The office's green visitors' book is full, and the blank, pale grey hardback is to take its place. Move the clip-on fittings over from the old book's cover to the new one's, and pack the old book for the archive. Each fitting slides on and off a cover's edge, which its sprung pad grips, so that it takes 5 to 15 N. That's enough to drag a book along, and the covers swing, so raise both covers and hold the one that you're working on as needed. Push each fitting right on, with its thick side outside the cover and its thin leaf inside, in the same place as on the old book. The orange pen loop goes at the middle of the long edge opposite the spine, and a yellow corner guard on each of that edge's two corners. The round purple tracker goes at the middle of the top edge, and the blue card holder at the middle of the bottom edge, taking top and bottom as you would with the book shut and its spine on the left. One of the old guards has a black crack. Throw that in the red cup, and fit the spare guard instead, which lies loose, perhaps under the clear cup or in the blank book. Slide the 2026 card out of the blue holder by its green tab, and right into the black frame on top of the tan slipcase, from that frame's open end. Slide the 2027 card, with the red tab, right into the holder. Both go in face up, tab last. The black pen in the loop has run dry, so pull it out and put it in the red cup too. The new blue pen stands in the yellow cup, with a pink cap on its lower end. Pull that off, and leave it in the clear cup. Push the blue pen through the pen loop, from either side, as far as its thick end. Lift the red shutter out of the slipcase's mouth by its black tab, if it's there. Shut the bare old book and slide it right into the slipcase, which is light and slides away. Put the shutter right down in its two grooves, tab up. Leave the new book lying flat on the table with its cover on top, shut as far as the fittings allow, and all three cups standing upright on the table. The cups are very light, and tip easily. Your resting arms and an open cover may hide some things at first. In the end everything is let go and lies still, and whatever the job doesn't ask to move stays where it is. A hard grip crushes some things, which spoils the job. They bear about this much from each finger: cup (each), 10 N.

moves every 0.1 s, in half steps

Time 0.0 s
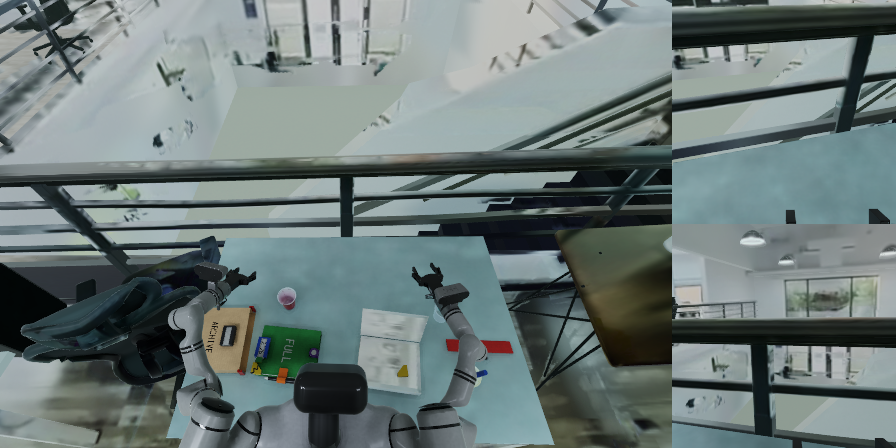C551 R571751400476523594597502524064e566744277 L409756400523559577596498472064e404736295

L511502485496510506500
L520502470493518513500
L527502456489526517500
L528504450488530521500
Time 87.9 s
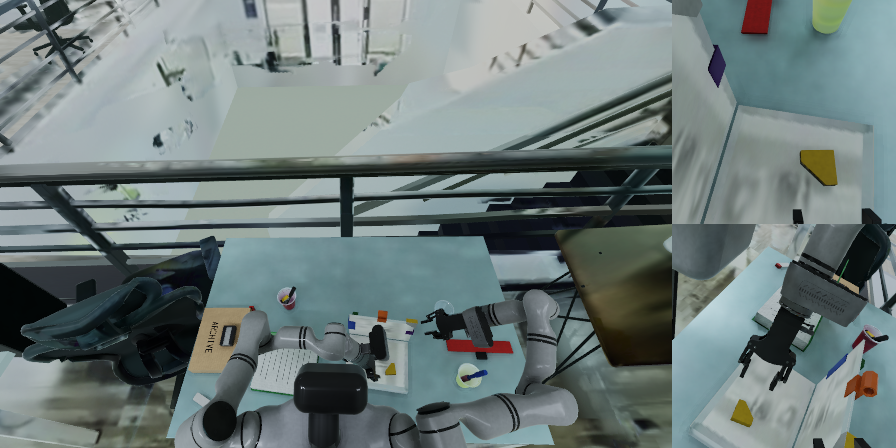C551 R561742341430571511474461588029e606698284 L526785323540592501504499400053e441713325

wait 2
L518506505
L538510505
L556512498
L560512496e560478492
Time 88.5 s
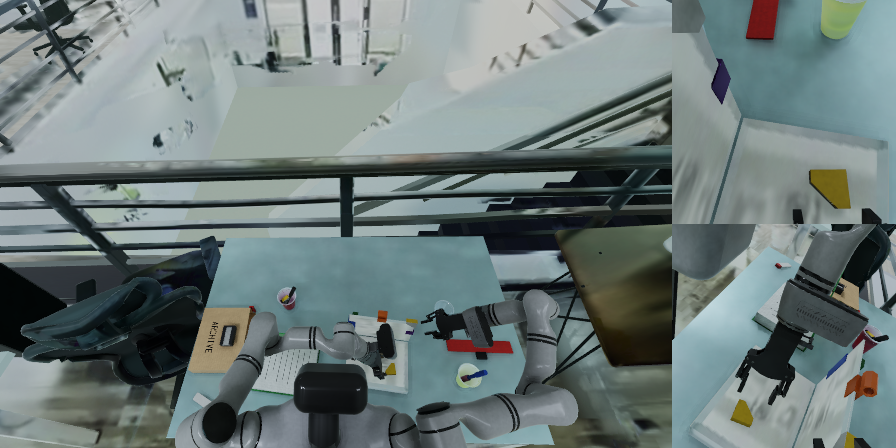C551 R561742341430571511474461588029e606698284 L533788325539592502506500400053e448713324

L552520494e554478492
L540526497
L526530494
L519530493
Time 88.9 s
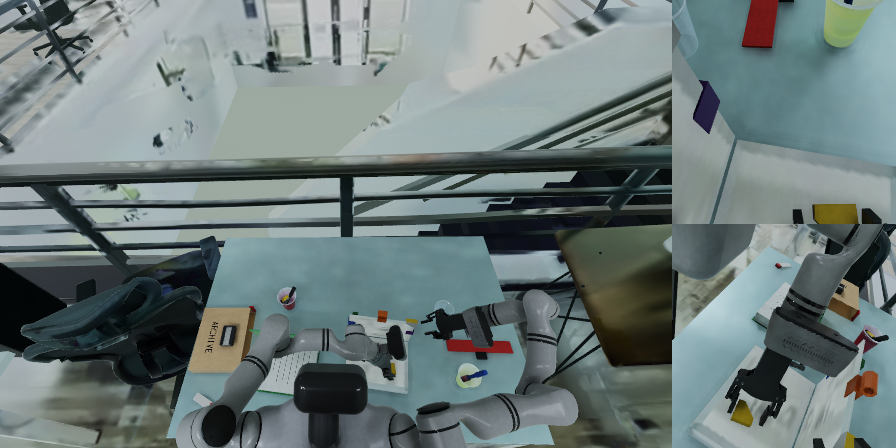C551 R561742341430571511474461588029e606698284 L540793325539592502505500400053e455711322

L512518493500502502460e518492497
L506506494500502502460e510488501
L504498498500500500460
L500498504500500500465
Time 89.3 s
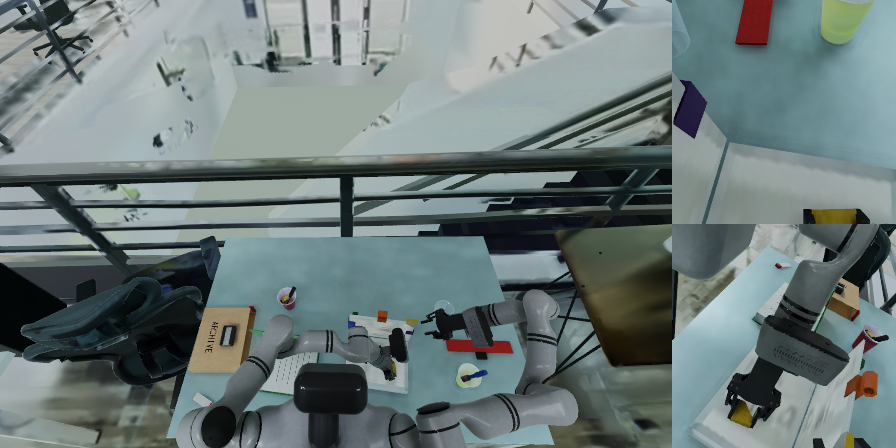C551 R561742341430571511474461588029e606698284 L541795324539592502505500400035e457710322

L500498502500500500465
L500498502500500498465
L496472500
L488446499
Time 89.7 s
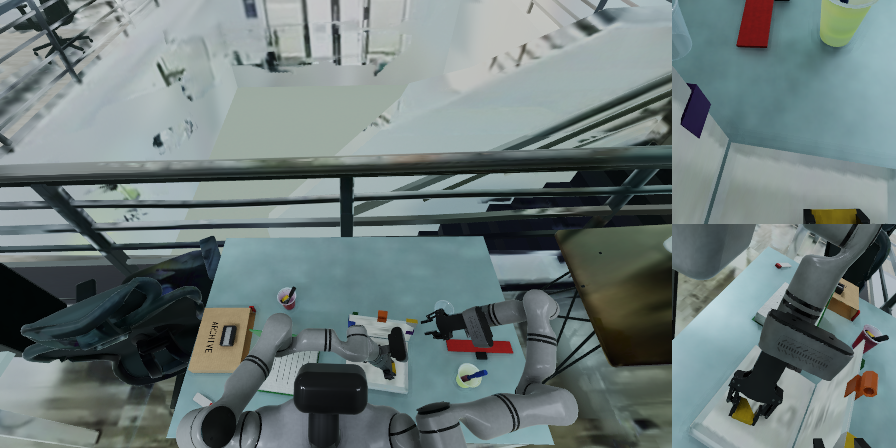C551 R561742341430571511474461588029e606698284 L540791324539592501505499400035e455708323

L484430503502500498490
L481428507502500496490e466454531
L479428510502502494490e460454529
L485456509
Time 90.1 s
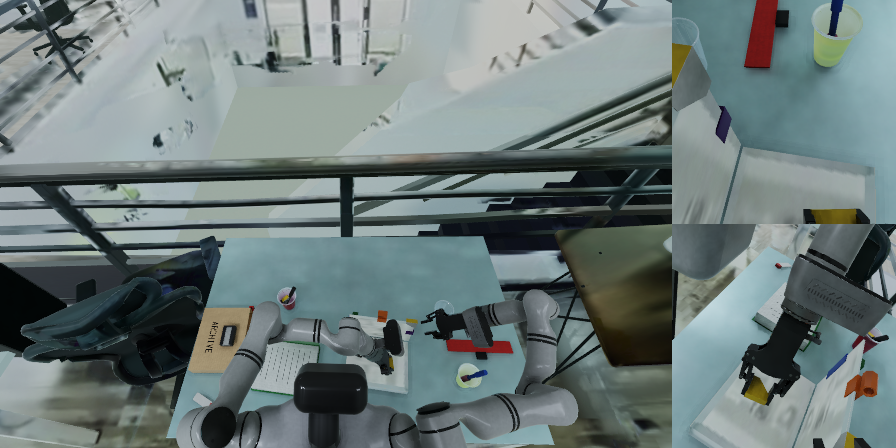C551 R561742341430571511474461588029e606698284 L537778325542591502504500400035e449701328

R492498497506494502500 L481456511501500488490
R481498493514488503500 L473444510499502482490
R475496494516488503500 L467434520500500478490
R486498497508494503500 L479460516501500486490
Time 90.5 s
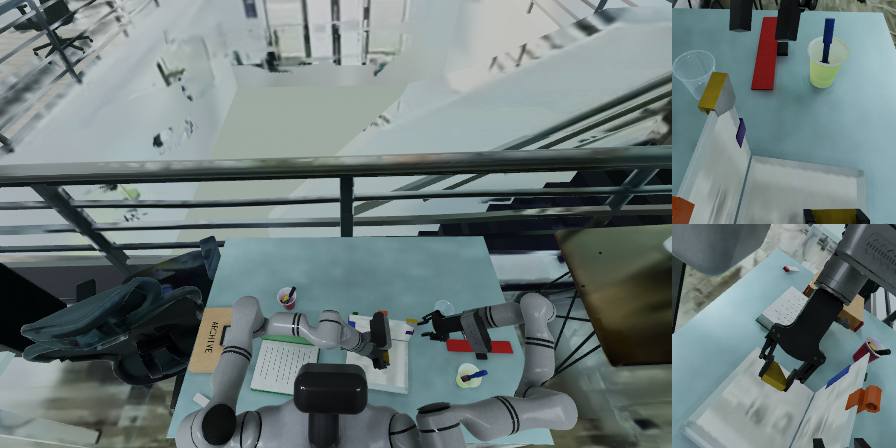C551 R558742340428569511468454583029e606700282 L532767327552585501503500400035e436700331

R484496497512490503500 L477462514501500484490
R475494494518484505500 L471448512500502478490
R471494492518484505500 L467442519500502476490
R471496492518484505500 L465444521498502476490
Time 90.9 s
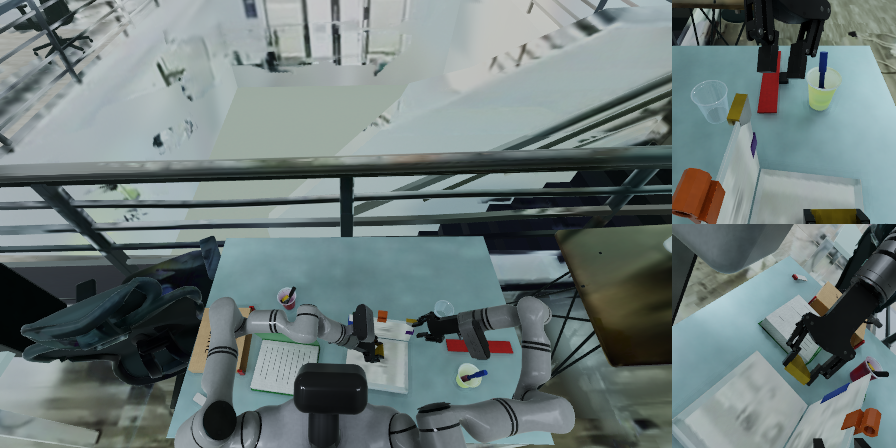C551 R553741339426566511461444573029e606703281 L527757329564577500500501400035e422701330

R469494494521482506500 L463440519498502472490
R471494494519484507500 L463444519498500474490
R467494492523482506500 L465446517498500476490
R459492489527478506500 L467442517498500476490
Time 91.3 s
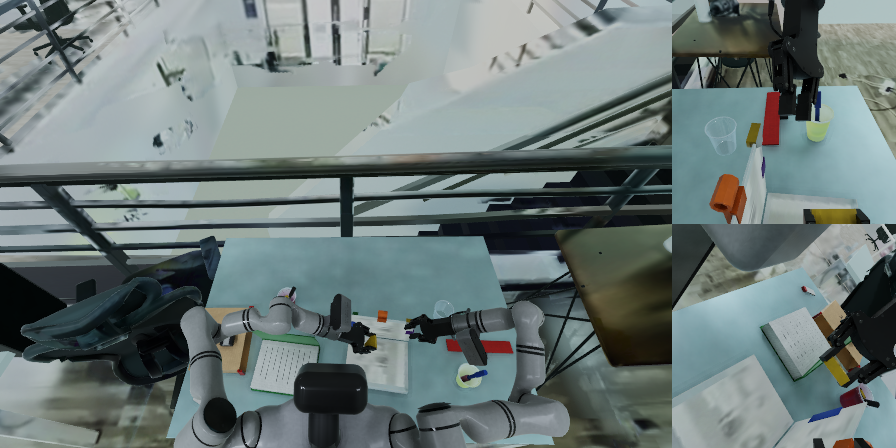C551 R547740337422562510454432556029e604707280 L521745332577564498497501400035e407703325

R457492489527476508500 L479466512499498486490
R457490489529474508500 L490492505e487514489
R457492489529474508500 L498500496e500512496
R457492489527474508500
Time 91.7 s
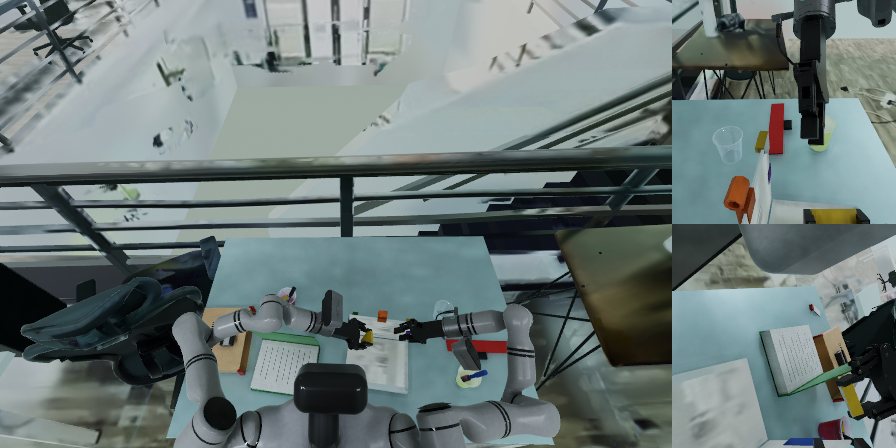C551 R538739335417556507449420532029e602712281 L519742334579561499499501400035e403705323

R471494494516486505500 L502498496
R476494496514488503500
R478494496516486505500
R475494494516486505500
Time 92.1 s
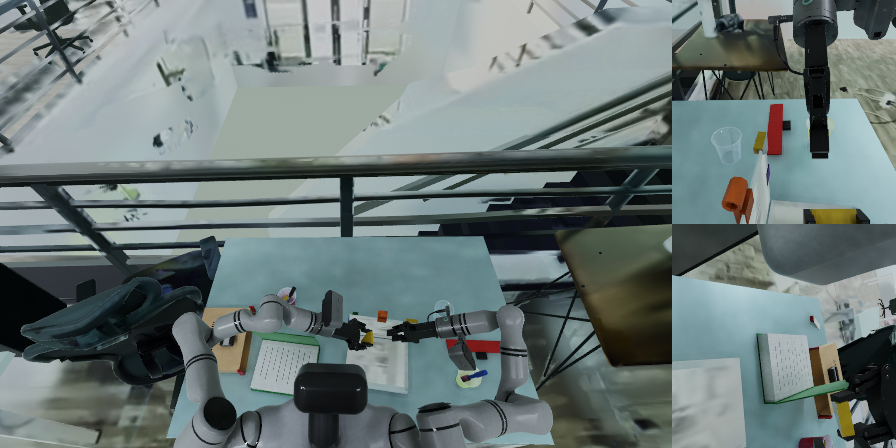C551 R534738334415553505449416518029e600715282 L519742333579561499498501400035e403705323

R482496495510490503500
R486496497508492501500
R488496497510492501500
R486496495510492503500
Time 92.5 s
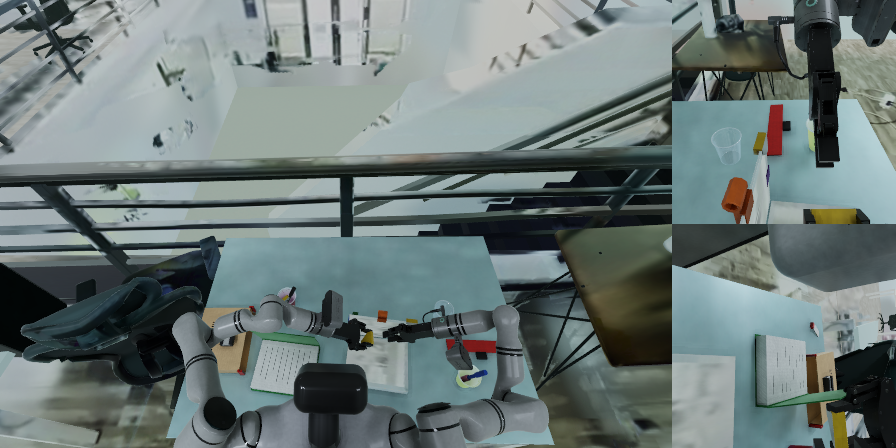C551 R530737332414551503449414507029e599717283 L519742333580561499498501400035e403705323

R486498497510492503500
R486496497510492503500
R492498499506494502500
hold
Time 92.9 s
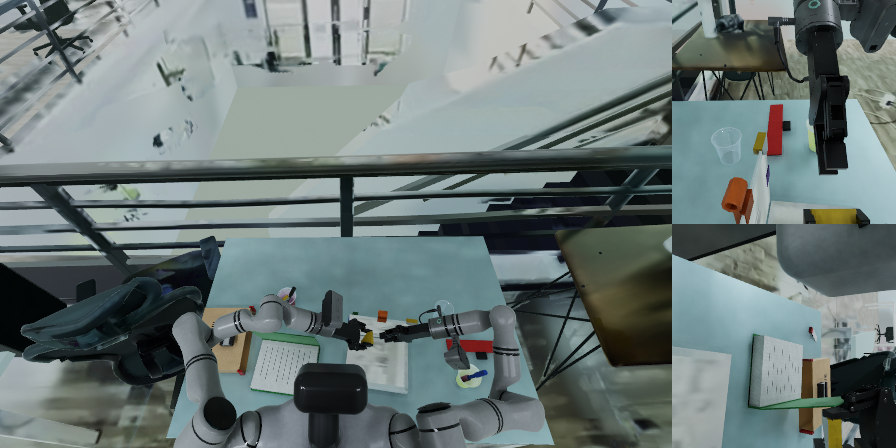C551 R528737332413550501450413500029e598718284 L519742333580561499498501400035e403705323

hold
hold
hold
R478506502
R462512503500500498500
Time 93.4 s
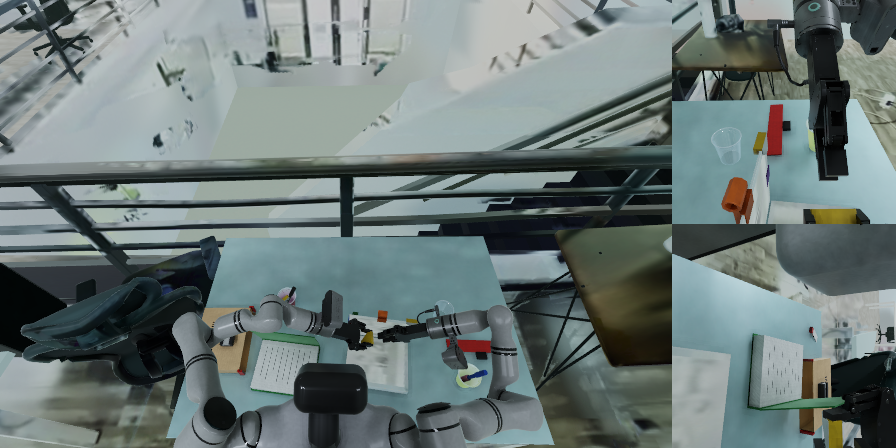C551 R526738332413550501450413501029e597719284 L519742333580561499498501400035e403705323

R468508502
R476508502
R478512502
R478512502
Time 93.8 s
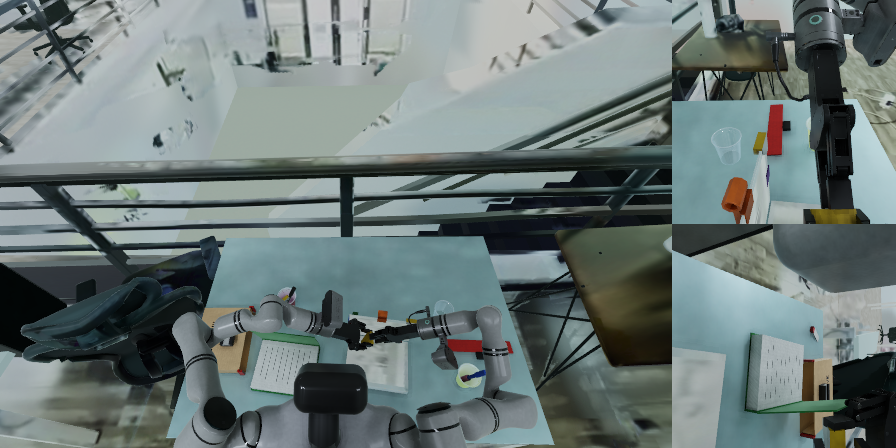C551 R521740332414551501449414500029e595721285 L519742333580561499498501400035e403705323

R484508501
R486506501
R486506501
R486506501
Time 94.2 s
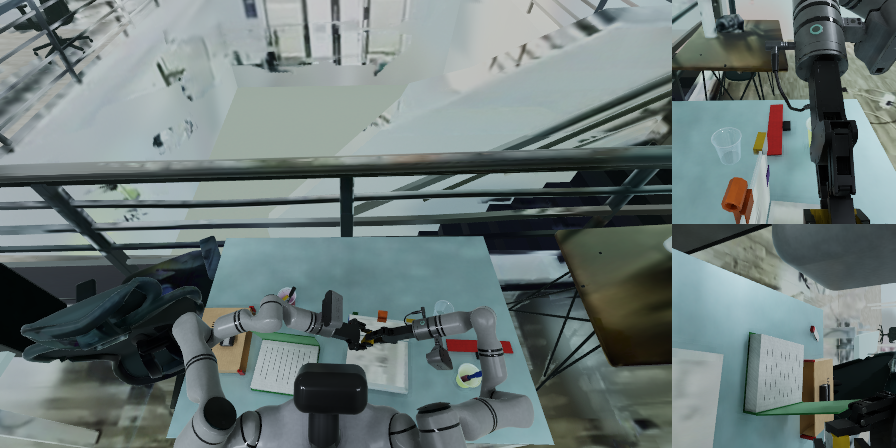C551 R518742332414551501449414500029e594723285 L519742333580561499498501400035e403705323

R486506501
R488506501
R494504500500500500470
R498502500500502500470
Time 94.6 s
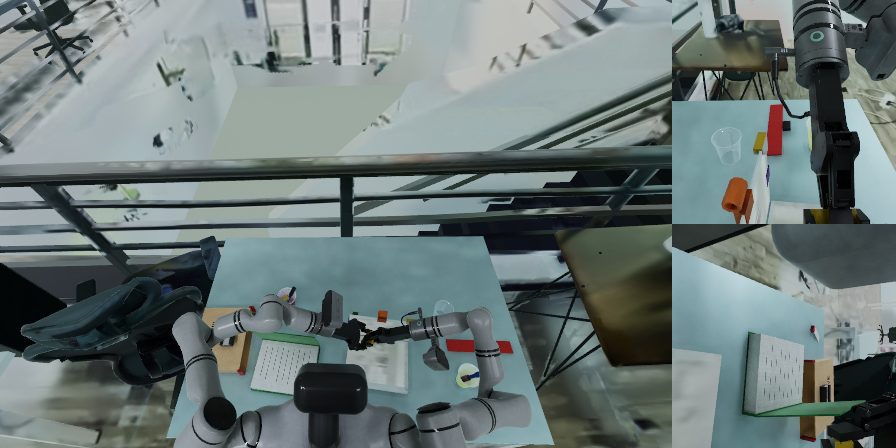C551 R516743332414551501449414500015e594723285 L519742333580561499498501400035e403705323

R498500500500502500482
R498498500500500500487
R500498502500500500487
R500498502500500500487
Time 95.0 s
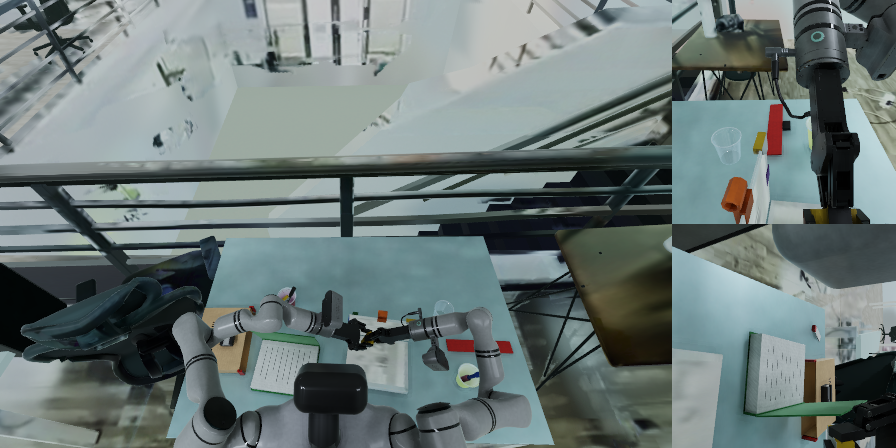C551 R516743332414551501449414501013e594723285 L519742333580561499498501400036e403705323

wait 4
L500502500500500500515
L500502500500500500515
L500502500500500500513
hold
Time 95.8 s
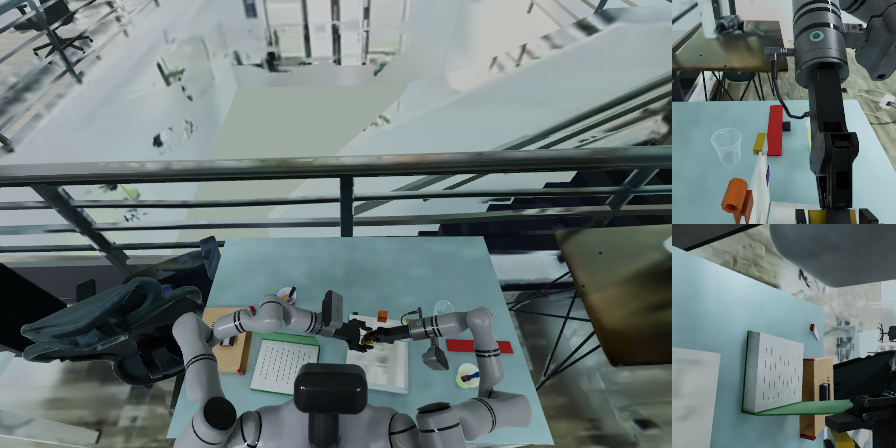C551 R516742333414551501449414500013e594723285 L519742333580560499498501400049e403705323

hold
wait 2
R522490498 L480486501
R542476499 L462472501
R539474507494512494490 L446466504
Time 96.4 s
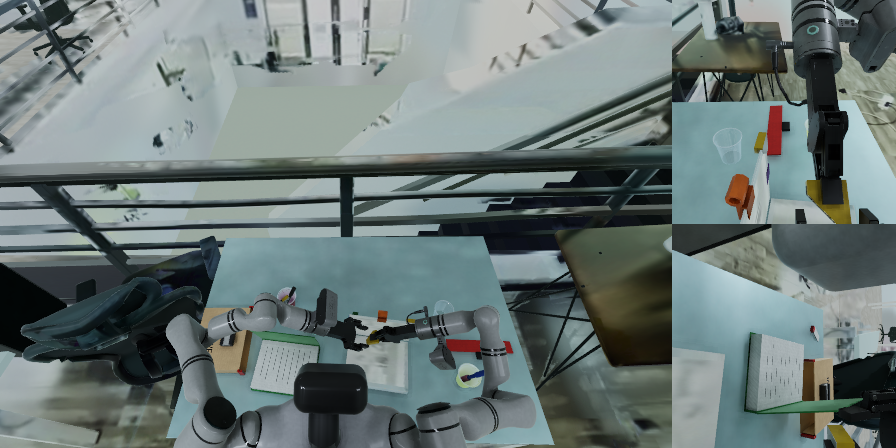C551 R520740332414551501449414501013e595721285 L516739333580560499498500400049e401704322

R527480514487524489490 L438472505502500504500
R509490517487528487490 L430484509503500508500
R498498520485530485490 L430494509505502512500
R490502521483530483490 L429504511503502514496
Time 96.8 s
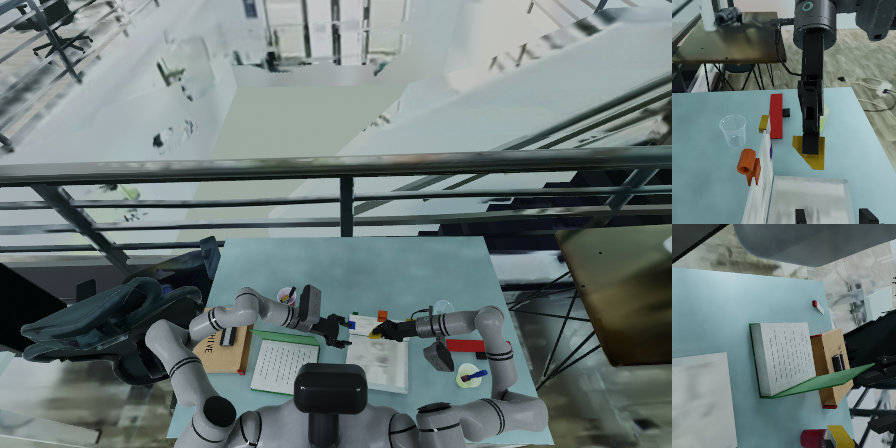C551 R522738336421560512444421525013e599716284 L501736334576565499496503400048e391699317

R488502521485530483490 L429506513505502514500
R488500523487530483490 L429508513505500514495
R490500521485530483490 L431508511505500514500
R490500521485528481490 L429506513505500514495e476492478
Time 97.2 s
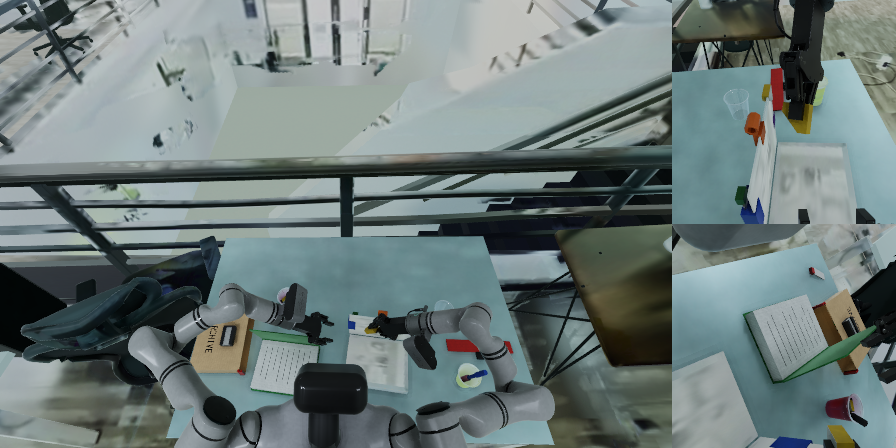C551 R519739340433571520444433549013e601709289 L488738337570572500494506400043e386695313

R488500523487528481490 L429506515505500514500e478494478
R488498523487528483490 L431508513505502514500
R488498523487528483490 L431508511505502514500
R488498523487528483490 L450504508503500510500
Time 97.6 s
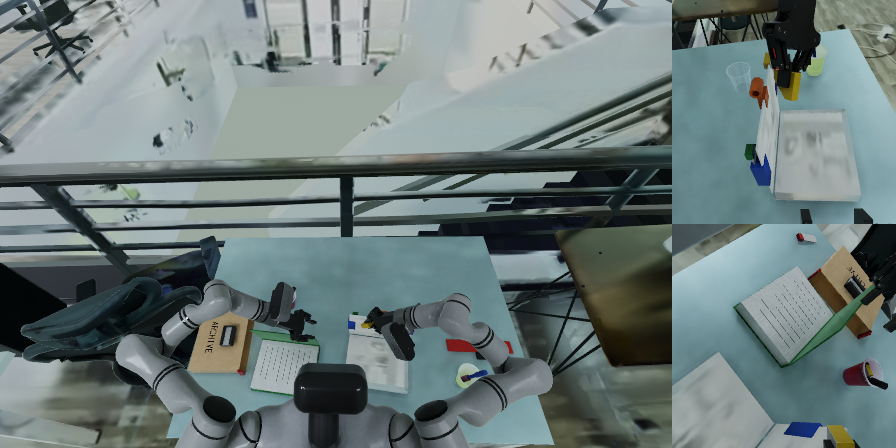C551 R517739344445580523449446567013e600700298 L476739339564577502492509401040e382693309

R488498521487528483490 L472502504
R488498521485528483490 L462502507502500506495
R486496521485528483490 L441506510505502512495
R486496521485528483490 L431508513505502514495
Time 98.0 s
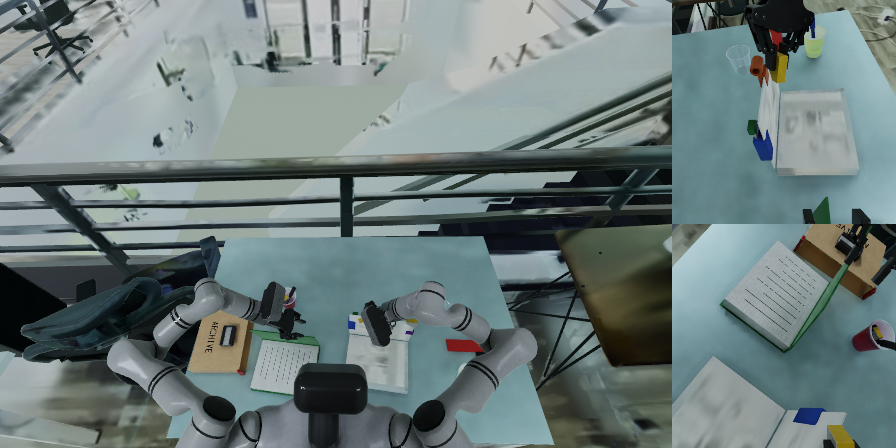C551 R515740348461589523461461584013e592689312 L467740340560580503490511401036e379691306

R484496521485526483490 L431506511505500514500
R481498519483528483490 L433506511505500514500
R481498519483528483490 L435508511505502514500
R479502518483526485490 L444510508503500510500
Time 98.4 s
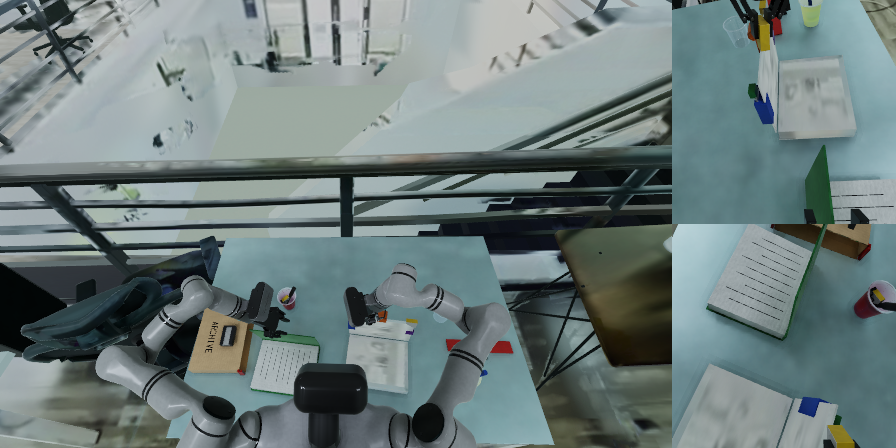C551 R513740352478596517480479596013e577681323 L453742342551586505487513402034e376688302

R479504516483528485490 L452512506503500508500
R477510514483530483490 L462514503502500506500
R473512512483528483490 L468516502e493514486
R473514510483526485490 L478516500500498502495e495518488
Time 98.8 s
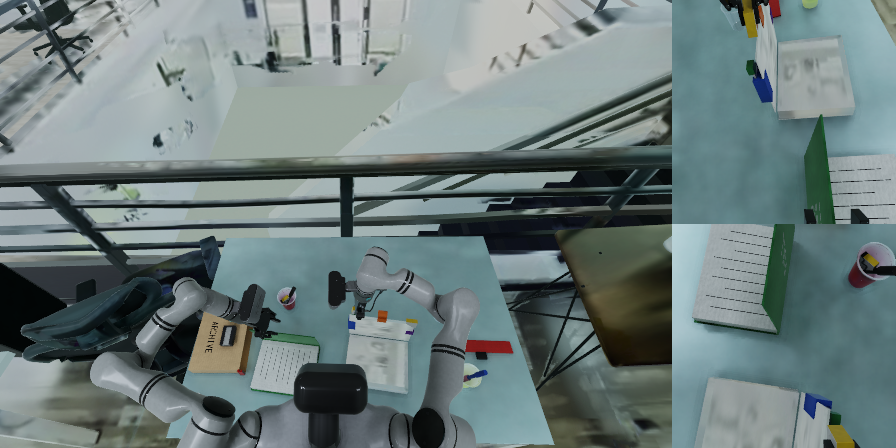C551 R509742356492599507500493600013e561677329 L445746343548587506487514402033e375689299

R477514508485524487490 L488516497500500502495
R482512505489518491490 L494510496
R488514501494508494490 L496506496
R494514500496504496490 L496504498
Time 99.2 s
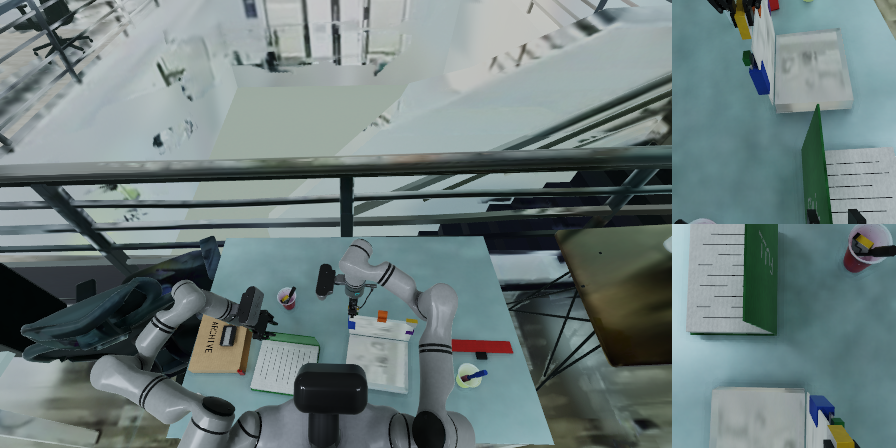C551 R506745357498600502511499599013e551677331 L444748342548588506487514402030e374691297

R496516500 L498504500
R496516500498504498490 L498504500
R494516500498504498490 L498504500
R496514502498504498490 L498502498
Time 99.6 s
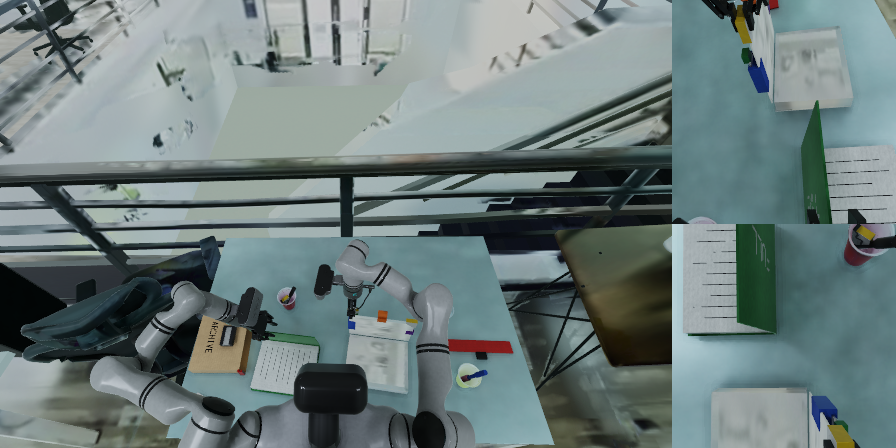C551 R506748357500600499514501599013e549678331 L443749342548588506487514402030e374691297

R496506500
hold
hold
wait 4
R500506500
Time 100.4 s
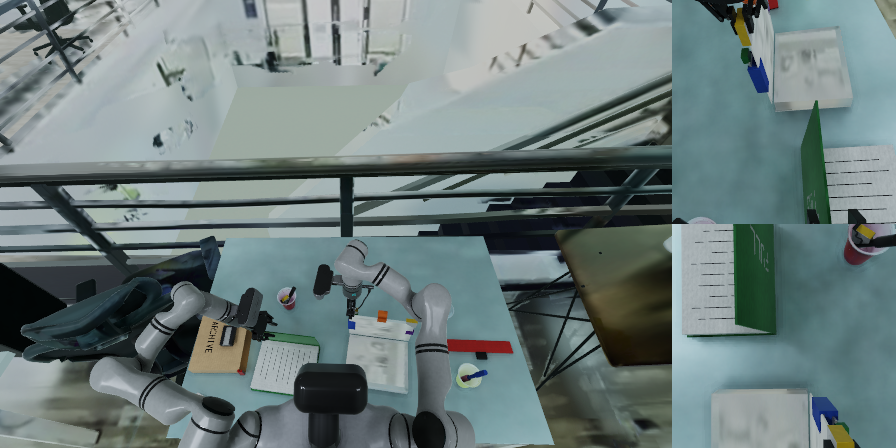C551 R506748357500600499514501599013e548678331 L443749342548588506487514402030e374691296

R500512500
R502514500
R506514500
R508514499
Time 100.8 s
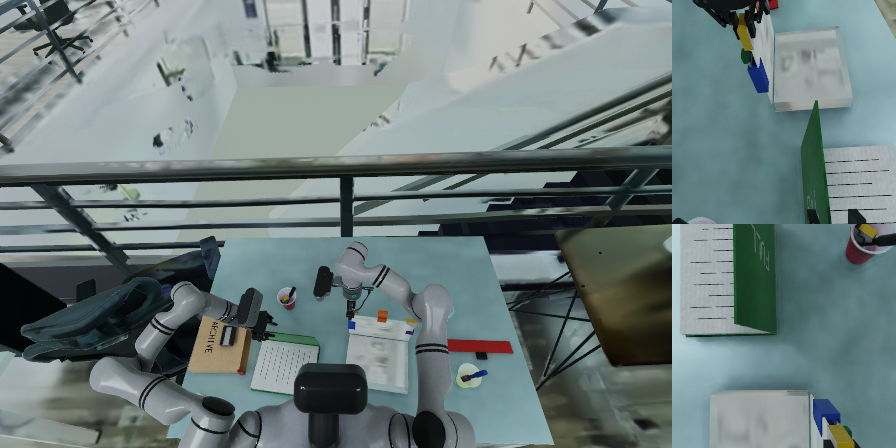C551 R506751357500600499514501599013e549680331 L443749342548588506487514402030e374691296

R508512499
R508512501
R508514501
R506512502
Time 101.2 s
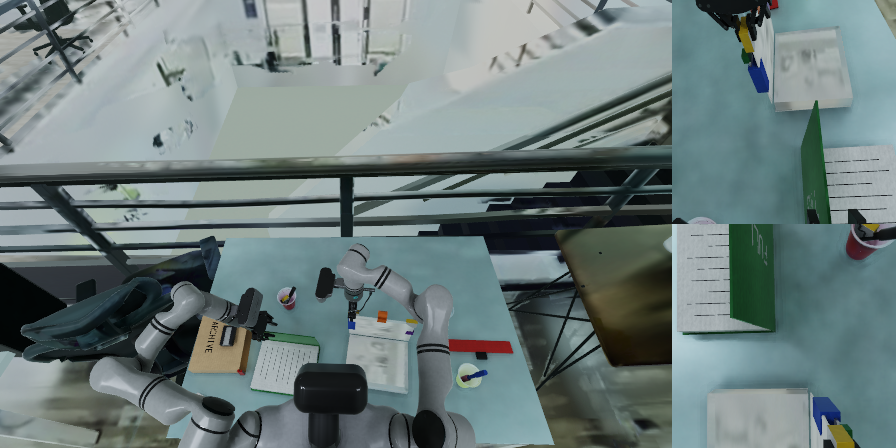C551 R507753357500600499514501599013e550681331 L443749342548588506487514402030e374691296

R504512500
R506516502
R506514500
R504514500
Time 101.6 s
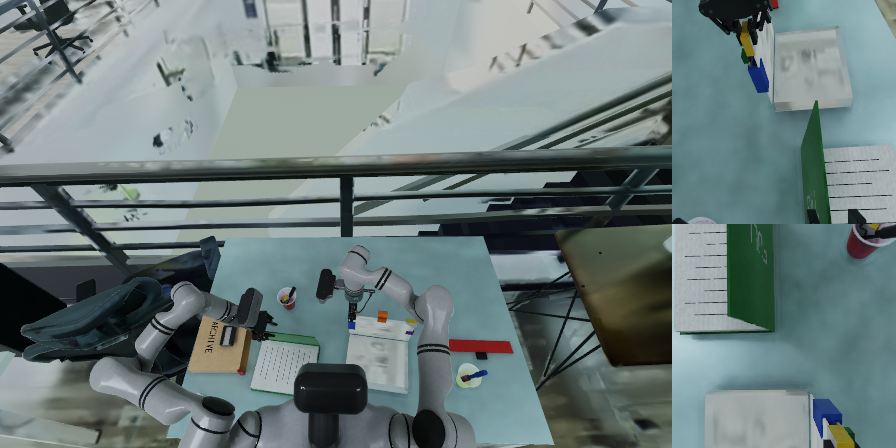C551 R507755357500600500514501599013e551682331 L443749342548588506487514402030e374691296

R504518500
R504516500
R504512500
R504512500
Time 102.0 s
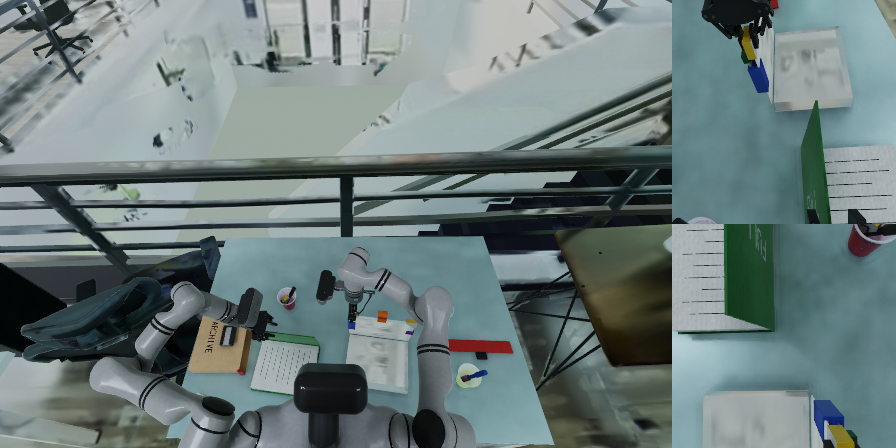C551 R507757357500600499514501599013e551684331 L443749342548588506487514402030e374691296

R504512500
R504510500
R504508500
R504508500
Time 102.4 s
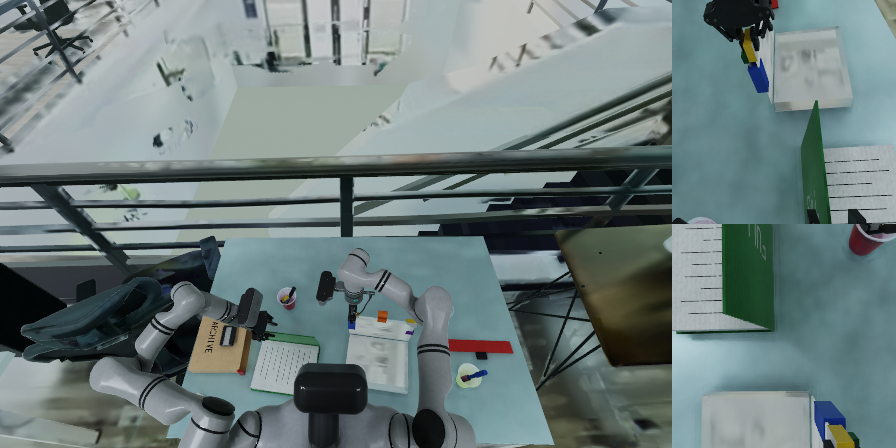C551 R507758357500600499514501599013e551684331 L443749342548588506487514402030e374691296

R504510500
R504512500
R504516500
R500500500
R500500500
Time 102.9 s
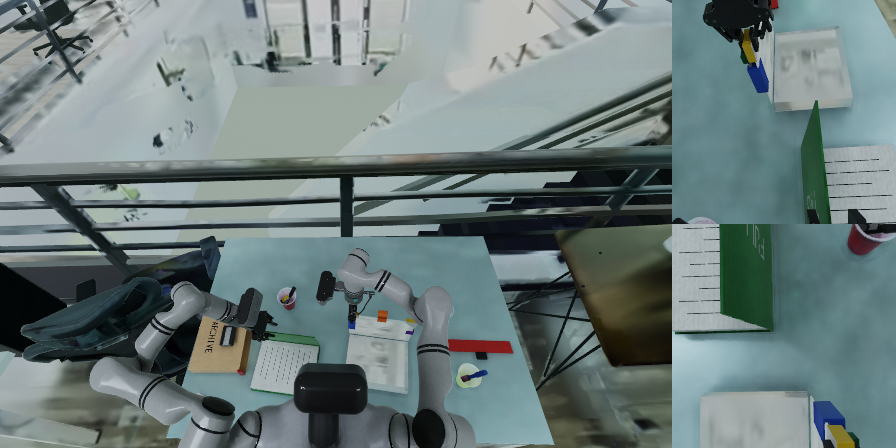C551 R507758358500600500514500599013e551684331 L443749342548588506487514402030e374691296

hold
hold
hold
R500502500500498500514
R500502500500500500514
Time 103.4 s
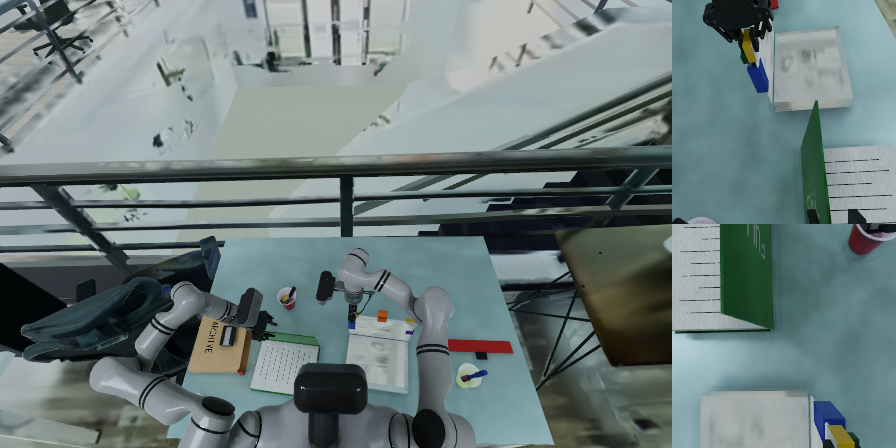C551 R507758358500600499514501599019e551684331 L443749342548588506487514402030e374691296

R500502500500500500513
hold
hold
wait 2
R502470500
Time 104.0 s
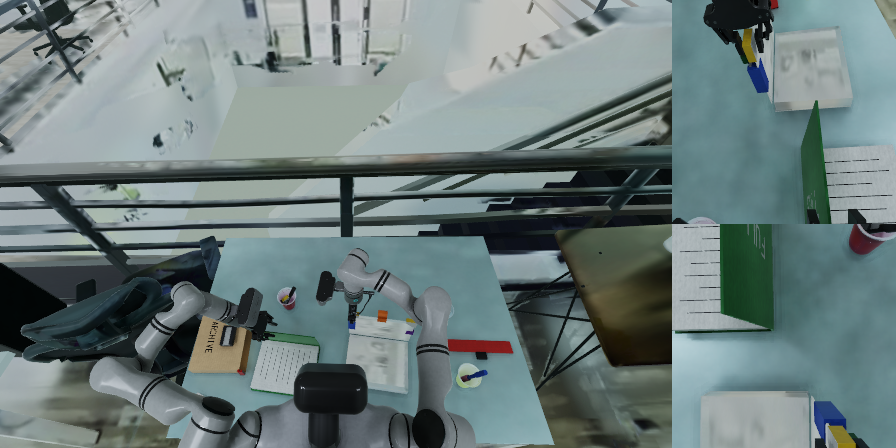C551 R507759358500600499514501599027e551684331 L443749342548588506487514402030e374691296

R504442498
R521440486
R540454473502500496500
R556474466500500494500 L504504500501498510500
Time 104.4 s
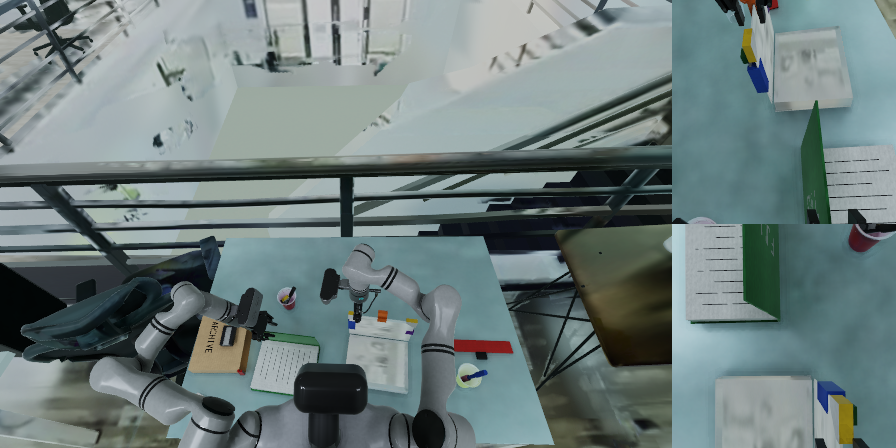C551 R512748354502600500513500599027e555679330 L443749342547588506487514402030e374691297

R557486464498500494500 L508508499503496520500
R563492463498502494500 L512508501506498530500
R561492461500502494500 L514510503509496535500
R563494463500500494500 L516508503509498537500
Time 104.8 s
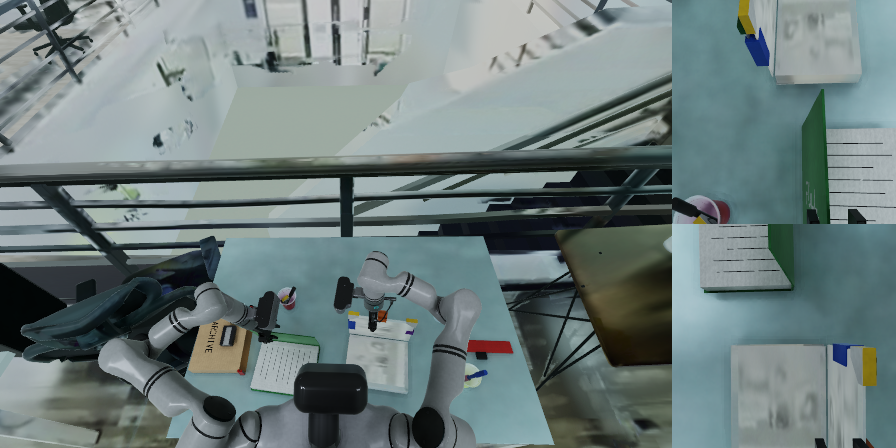C551 R524747346506600499514501599027e565678328 L445751342527596511490514402030e380685306

R564496467497500492500e551480480 L516508503509500537500
R566498471497502492500e549476478 L520514504509500535500
R564500473499502492500 L522520502508502531500
R568504473499502490500 L516530505505502520500
